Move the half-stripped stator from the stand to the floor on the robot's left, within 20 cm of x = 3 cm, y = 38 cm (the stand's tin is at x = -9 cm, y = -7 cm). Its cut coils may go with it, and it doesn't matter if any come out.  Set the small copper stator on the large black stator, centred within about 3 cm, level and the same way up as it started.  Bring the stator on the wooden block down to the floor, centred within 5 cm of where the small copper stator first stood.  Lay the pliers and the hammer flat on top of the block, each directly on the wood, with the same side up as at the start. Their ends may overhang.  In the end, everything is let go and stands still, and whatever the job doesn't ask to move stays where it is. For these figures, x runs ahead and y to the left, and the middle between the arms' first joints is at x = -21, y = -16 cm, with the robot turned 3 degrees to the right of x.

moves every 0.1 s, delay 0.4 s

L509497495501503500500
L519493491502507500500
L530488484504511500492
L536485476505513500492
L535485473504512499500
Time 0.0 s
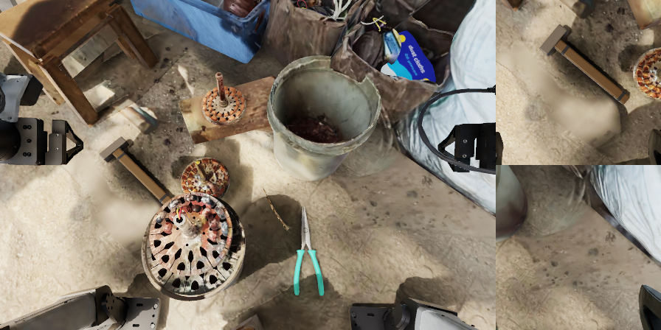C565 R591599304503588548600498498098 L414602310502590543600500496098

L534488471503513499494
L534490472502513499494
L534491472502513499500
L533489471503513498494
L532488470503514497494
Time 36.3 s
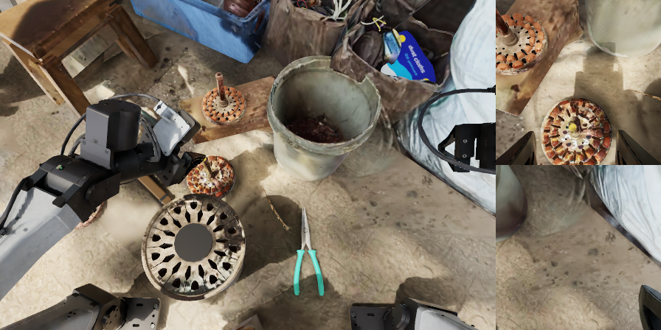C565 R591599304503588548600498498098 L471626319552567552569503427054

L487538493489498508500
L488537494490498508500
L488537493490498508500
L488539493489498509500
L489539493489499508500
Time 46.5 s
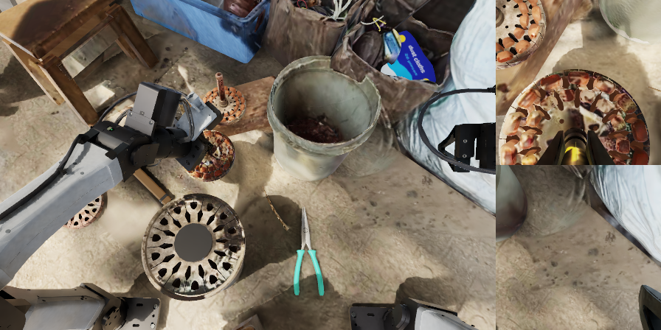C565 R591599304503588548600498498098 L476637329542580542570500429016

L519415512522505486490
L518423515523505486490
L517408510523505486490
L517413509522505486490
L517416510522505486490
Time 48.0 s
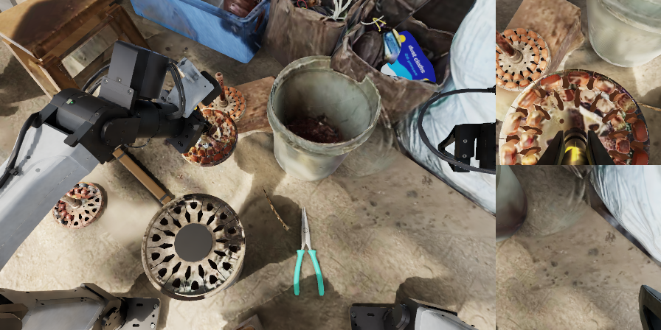C565 R591599304503588548600498498098 L478615328545577545569502428016

L515419503521504486490
L516420505522504486490
L516430510522504486490
L516424500520505487490
L515428499519504487490
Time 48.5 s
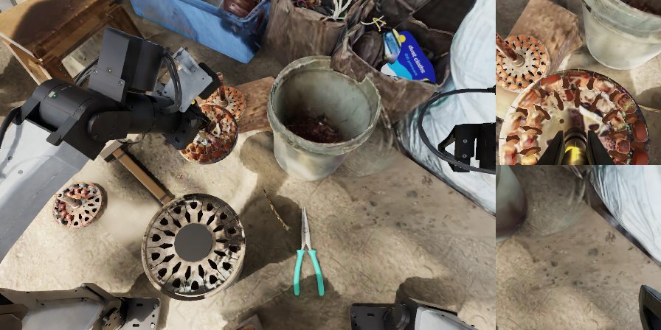C565 R591599304503588548600498498098 L479607326545577545569502428016

L516429502520504487490
L518421498521504486490
L515428500520504487490
L515421485518505487490
L515431491518505487490
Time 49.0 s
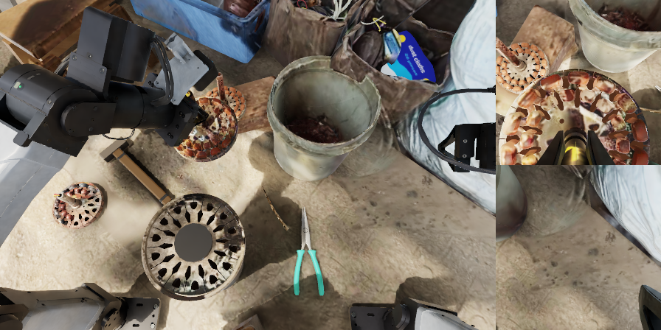C565 R591599304503588548600498498098 L480598323547575546568502427016

L516429478516505488490
L515438471514505489490
L514442463513506489490
L513448462512506489490
L508454460512505489490
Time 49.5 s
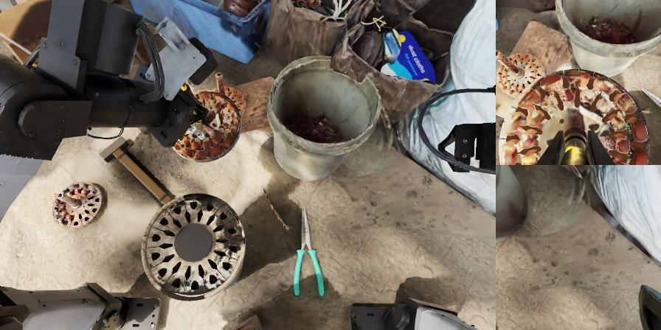C565 R591599304503588548600498498098 L481588317549574547567503426016

L505455459512504489490
L504457459512503487490
L504460474512502487490
L505471478510501488490
L508482478508501490490
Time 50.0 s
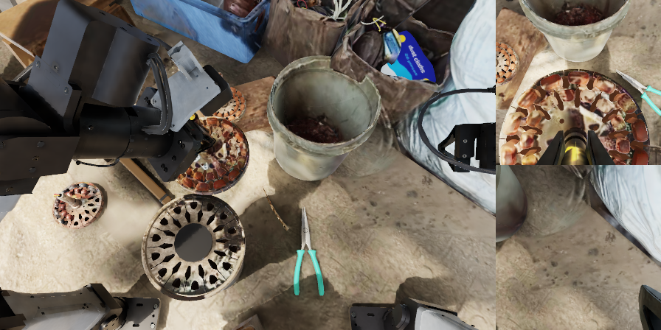C565 R591599304503588548600498498098 L485585301549578539561502421016

L510486482508501491490
L511487478507503490490
L511486478508502489490
L510486486509501488490
L511486493509500487490
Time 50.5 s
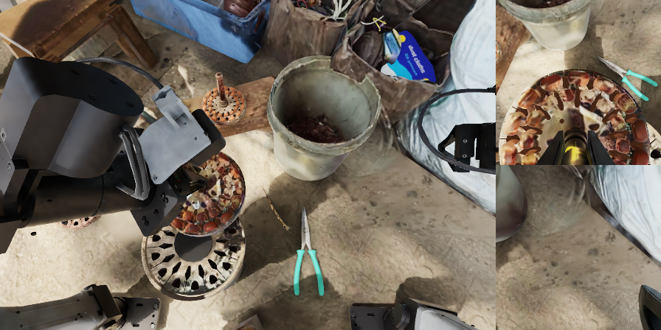C565 R591599304503588548600498498098 L484584284549579536557502418016

L512483505510498486490
L514481512511497485490
L517478515512498484490
L520477514512499483490
L520477513512499483490
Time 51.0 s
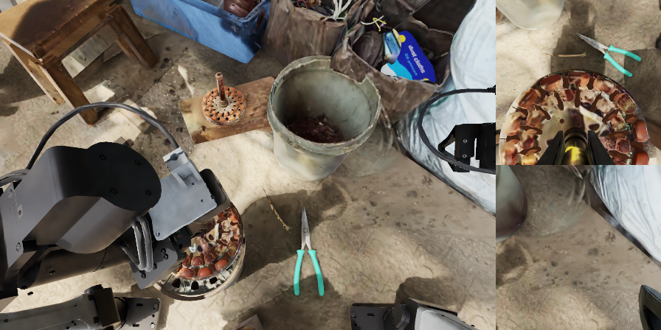C565 R591599304503588548600498498098 L483591272547583529551500414016

L519478513511499484490
L515481511510499487490
L512486509507500491490
L508492506505500495490
L505496504504500498490
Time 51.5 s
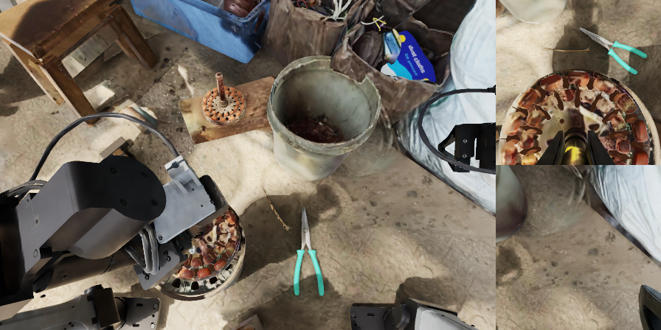C565 R591599304503588548600498498098 L482595272547583530553501415016

L502499503503501500490
L502500503
L500502502502501502490
L498505501501501504490
L497507500500501505490
L495509499499501506490
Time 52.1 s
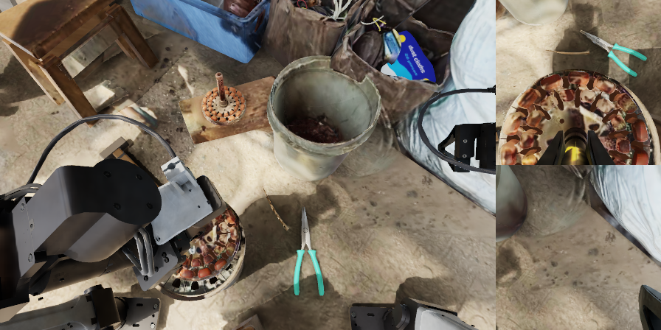C565 R591599304503588548600498498098 L482595272547583531554501416016

L493512498499501508490
L492514497498501509490
L492513497498501509490
L492513497498501509490
L492513497498501509490
L492513497498501509490
L492513497498501509490
L492513497498501509490
L492513497498501508490
L492513497498501508490
L492513497498501507490
L492513497498501507490
L492513497498501507490
L492513497498501507490
L492513497498501507490
L492513497498501507490
L492512497498501507490
L493512498498501507490
L493512498498501506490
L493512498498501506490
L493512498498501506490
L493512498498501506490
L493512498498501506490
L493512498498501506490
L493512498498501506490
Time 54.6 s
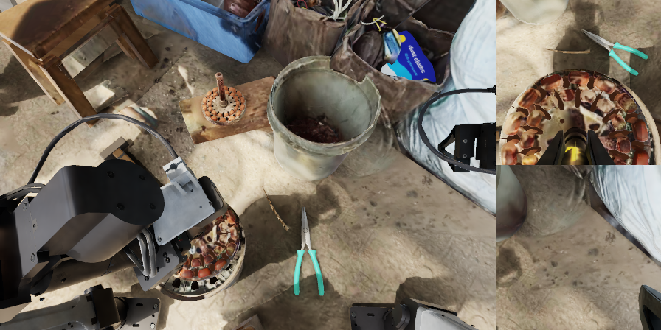C565 R591599304503588548600498498098 L482595272547583531553502415016

L494511497498501506490
L494512497498501507490
L503499501500501499490
L512486504503500492490
L512487504503500492540
L511488504503500493540
L512488504502500492529
L512487504502500492500
L513487504502500491500
L513487504502499491500
L513486504502499491500
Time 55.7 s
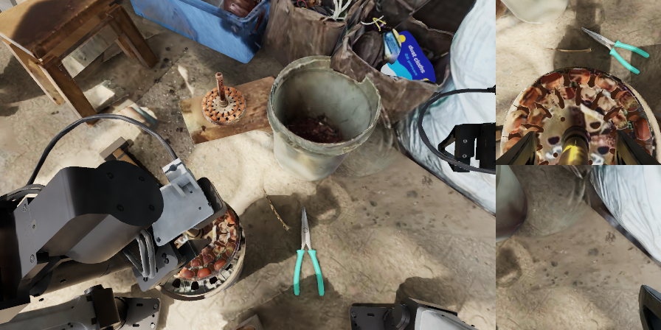C565 R591599304503588548600498498098 L482595272546583531553503415054

L507477500502499491500
L501468497502499490500
L512461504502496490500
L525461512501493490500
L536473525500491492500
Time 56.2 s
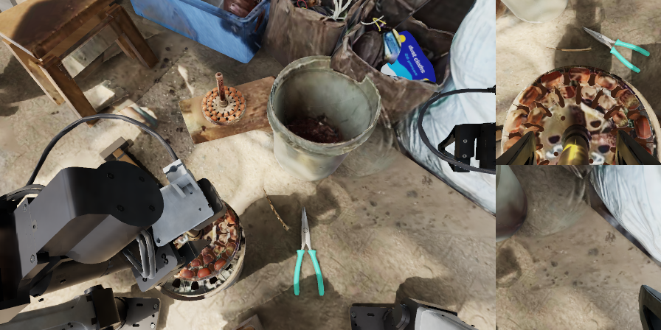C565 R591599304503588548600498498098 L481595272546584531552503415054

L540484534498489493500
L535487535499489493500
L529486541500489491500
L524487545501489490500
L522488549501490490500
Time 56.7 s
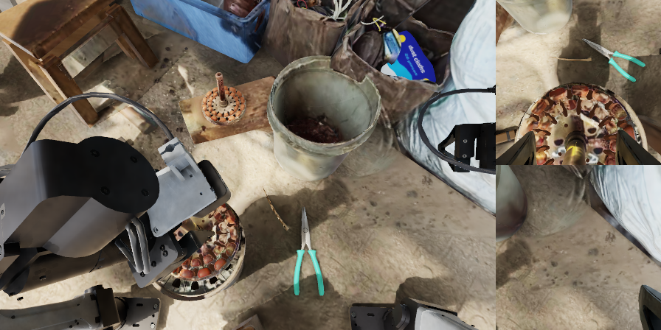C565 R591599304503588548600498498098 L485586274546583533555503416054

L521491550502492490500
L518496553502492491500
L516496552503493491500
L517489539504496489500
L516488539505497489500
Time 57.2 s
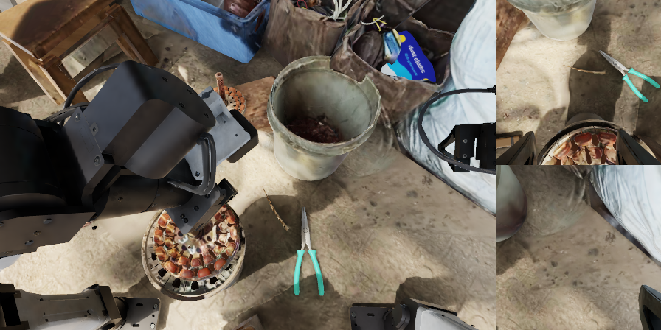C565 R591599304503588548600498498098 L490587289539585536565502424054

L513491543505497489500
L510494552505495490500
L513494543505496490500
L513495542506497491500
L510495544506497490500
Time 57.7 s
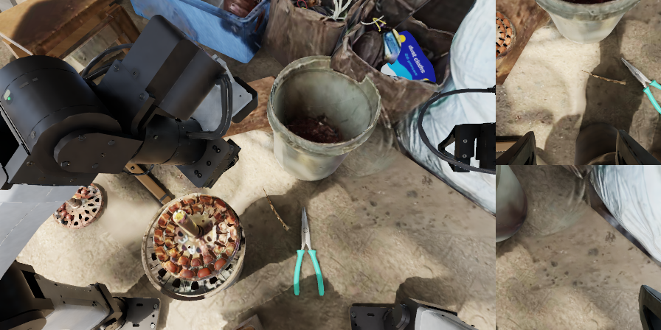C565 R591599304503588548600498498098 L489592303534587537572502430054

L505498553506495491500
L508496545506496491500
L510497544507497491500
L508497545507497491500
L504500553507495491500
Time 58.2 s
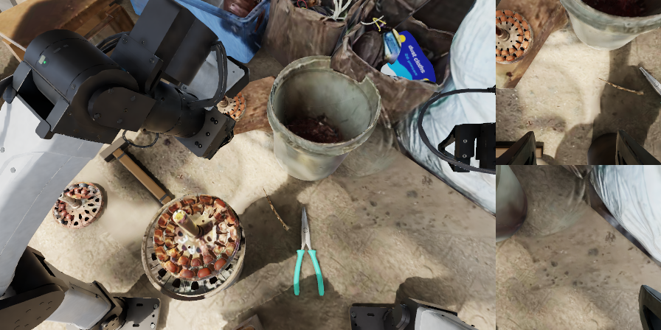C565 R591599304503588548600498498098 L486596315530588538576502435054

L506499546507496491500
L507501546507496491500
L507501546508496491500
L503507553507495492500
L502513557506495493500
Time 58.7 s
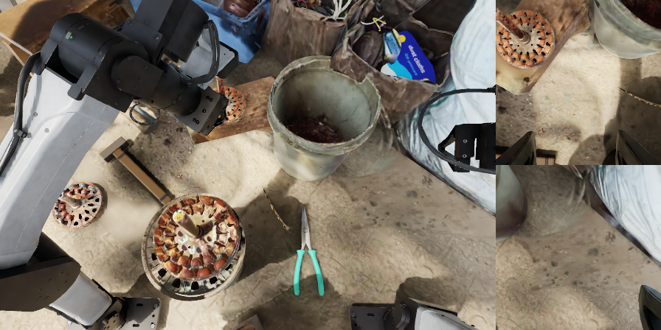C565 R591599304503588548600498498098 L482602327526589538580503440054

L502515558507495493500
L504510555508495492500
L505507552509495491500
L507506549509495491500
L507505546509496492500
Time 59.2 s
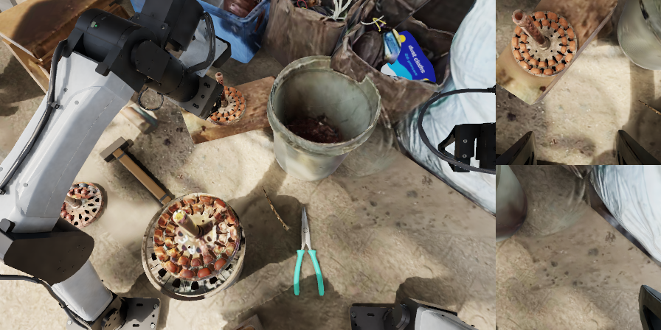C565 R591599304503588548600498498098 L478610340523590538583503444054

L509498538509497492500
L509496535509497492500
L509495533509497492500
L508496533509496492500
L507498532508496492500
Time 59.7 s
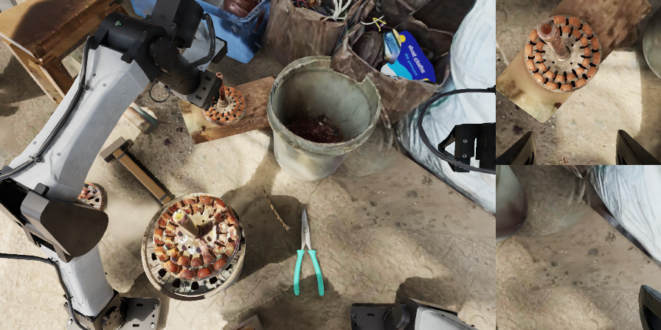C565 R591599304503588548600498498098 L476620350520590538586503449054

L507497531508496492500
L507497530508496493500
L507497529508495493500
L507497529507495493500
L506496528507495492500
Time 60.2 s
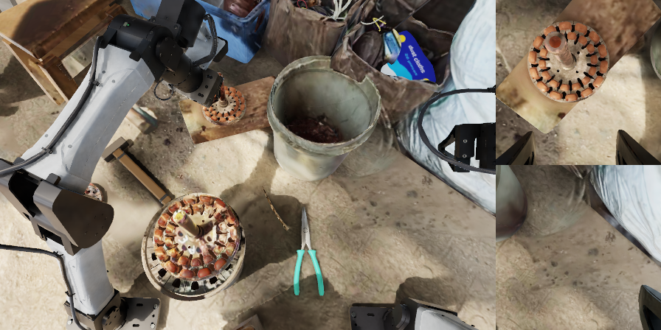C565 R591599304503588548600498498098 L476623354520590539586503450054

L506494527508495492500
L506492524508496493500
L507492523508496493500
L507492522507497493500
L507492522507497493500
